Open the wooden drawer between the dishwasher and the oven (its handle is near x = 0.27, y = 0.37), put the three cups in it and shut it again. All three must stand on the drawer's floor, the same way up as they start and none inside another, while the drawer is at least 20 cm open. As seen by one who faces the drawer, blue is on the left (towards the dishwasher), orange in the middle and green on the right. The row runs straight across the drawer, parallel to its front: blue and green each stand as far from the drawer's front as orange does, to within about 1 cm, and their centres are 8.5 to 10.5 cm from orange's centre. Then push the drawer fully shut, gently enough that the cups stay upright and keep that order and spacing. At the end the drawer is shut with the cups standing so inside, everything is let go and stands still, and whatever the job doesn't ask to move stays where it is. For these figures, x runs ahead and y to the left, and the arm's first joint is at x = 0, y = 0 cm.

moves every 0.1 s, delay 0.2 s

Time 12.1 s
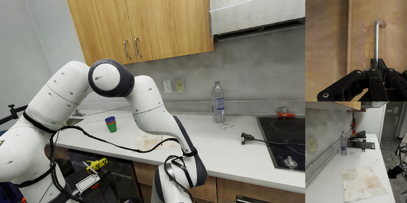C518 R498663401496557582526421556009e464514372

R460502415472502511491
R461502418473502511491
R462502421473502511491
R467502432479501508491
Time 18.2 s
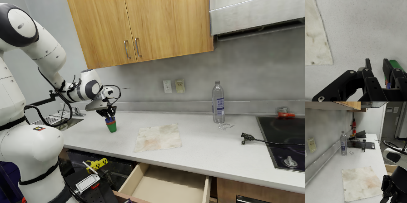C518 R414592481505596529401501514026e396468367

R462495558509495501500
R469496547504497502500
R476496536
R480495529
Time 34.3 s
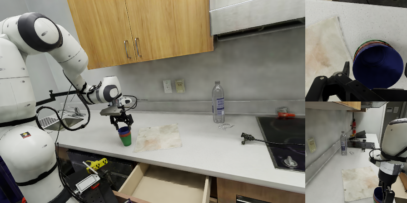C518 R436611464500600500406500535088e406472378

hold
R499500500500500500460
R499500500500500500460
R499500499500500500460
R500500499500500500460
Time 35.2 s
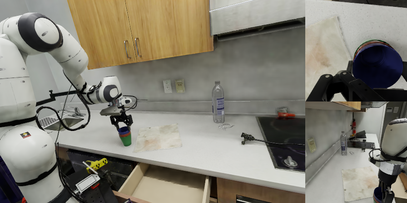C518 R436611465500600500406500535078e406471378

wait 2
R500493499
R500486499
R500473499
R500461500
R500452499
R500449498
R502456492
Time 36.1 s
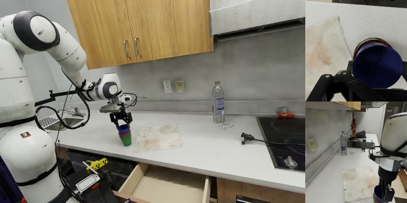C518 R436605465499600499407499537078e404470375

R505466486
R512481472
R518493460
R526507441501494499490
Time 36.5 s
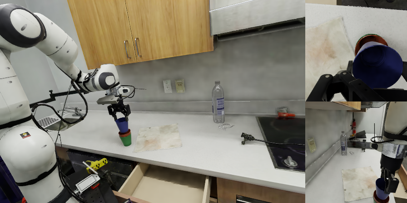C518 R436594464499600499407500537078e400468369

R531514427501490499490
R535518420503486498490
R536520417504483498490
R535520417504481498490
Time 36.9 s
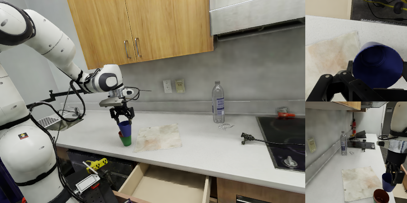C518 R444595448498600497405499532078e397467362

R534520418504479498490
R533523421504480498490
R533527424503480497490
R529537433502482496490
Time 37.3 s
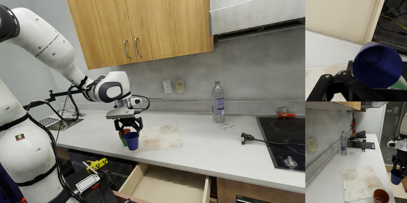C518 R456603424497600498401497515078e396466355

R525546443502485496490
R519560457502489497490
R515572467501492498490
R511583480500495498490
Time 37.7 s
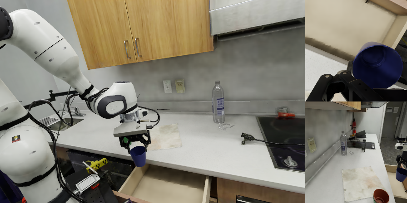C518 R464613403498600500400498501078e400466355

R509589488499496498490
R507583494499497498490
R507575499499497499490
R509559502
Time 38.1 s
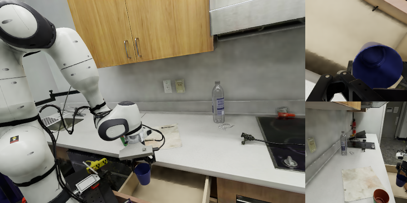C518 R466635396499600501400499498078e418472368

R510546503
R510533503501498498490
R509523503501498497490
R508516502501498497490
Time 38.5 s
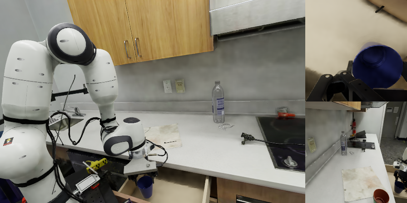C518 R466652396497600499400497497078e436484379

R507511502501498497490
R507506501501498497490
R507502501501498497490
R507500500501498497490
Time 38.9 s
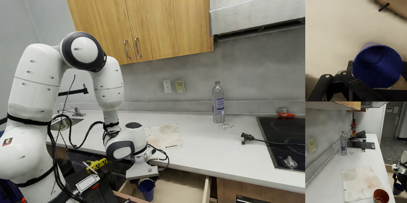C518 R466658396497600499400497497078e441489382

R506499500501498497490
R506499500501498497490
R506499500501498497490
R506499500501498497490
R505499500501498497490
R505499500501498497490
R504499499501498498490
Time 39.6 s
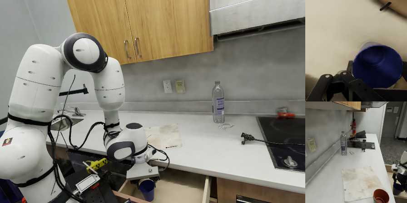C518 R467658396498600499400498497078e442490382

R503499499
R503499499
R503499499
R503499499
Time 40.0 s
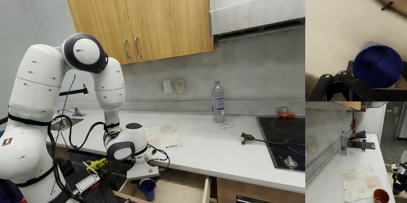C518 R467658396498600499400498497078e442490382

R502499499
hold
hold
hold
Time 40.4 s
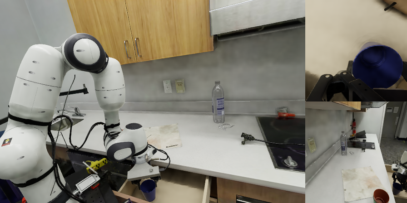C518 R468658396499600500400499496078e443490382

R498499500
R498499499
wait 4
R499499500500500500514
R500499500500500500510
R500499500500500500510
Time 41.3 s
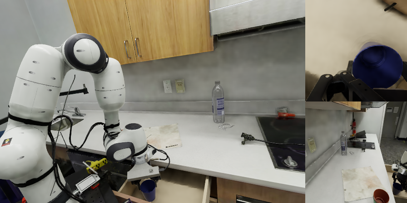C518 R468658396500600500400500495078e443491382

R500499500500500500506
hold
hold
hold
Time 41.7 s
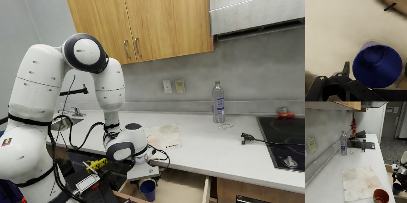C518 R468658396500600500400500495088e442490381

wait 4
R500491500
R500483500
R500463500
R499447499
R497426501
R493411504
R485408516
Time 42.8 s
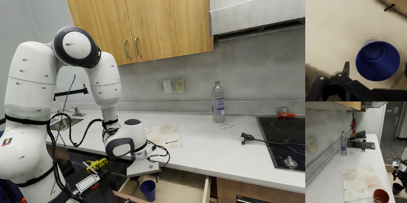C518 R469651396500600500400500495088e436484378

R477410525
R468420539501501501500
R464430547
R460443559500500500500
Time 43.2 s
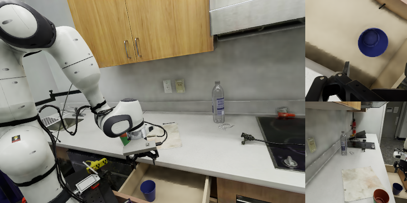C518 R468627401500600499400500493088e413470365

R457454568
R456466576
R457475581499500501500
R458481584
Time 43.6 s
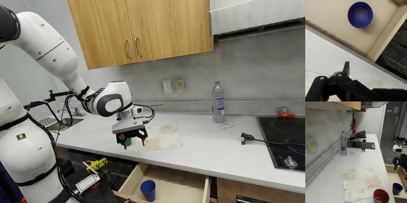C518 R458610418502600501400502492088e398466355

R458485585499501503500
R462490578499502504500
R466494571498502505500
R473498557498503505500
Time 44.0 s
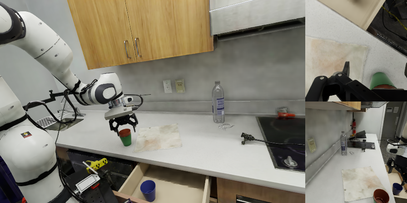C518 R446602440504600501401504490088e396466358

R477499546498503505500
R482501535498503504500
R484501528498502504500
R486501520498502504500
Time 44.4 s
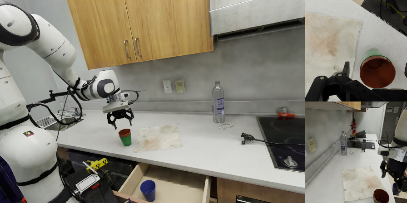C518 R440600455503600501401503490088e399467365

R488501515498502503500
R490501511498502503500
R490501510498502503500
R490501509498502503500
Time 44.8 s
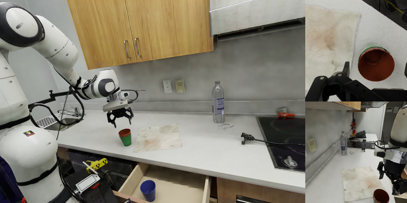C518 R439600459503600501401503490088e400468368

R490501509499502503500
R490501509499502503500
R490501509499502503500
R490501509499502503500
R490501509499502503500
R490501509499502503500
R491501508499502503500
R494501506
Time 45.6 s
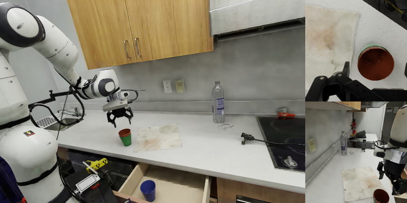C518 R438600459502600501401502490088e400468368

R498501503
hold
hold
hold
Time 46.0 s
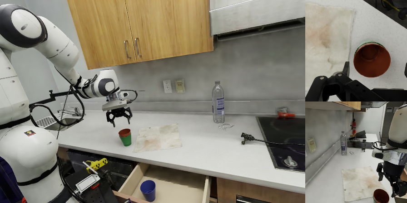C518 R436601461500600500400500491088e400468369

hold
hold
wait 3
R500509502
R500519504
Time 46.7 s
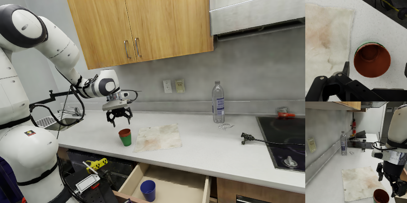C518 R436601461500600500400500492088e401468370

R501525506
R502527508
R503524509
R504517508
R504513508
